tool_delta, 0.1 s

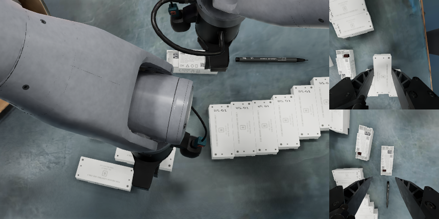R 82 778 353, 0 100 0, 0 0 100, 53. L -25 796 177, -1 100 0, -21 0 -98, 37. Camera 857, 0 95 30, 100 0 0

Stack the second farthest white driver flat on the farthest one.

R499500494500500500501 L501501496500501500488
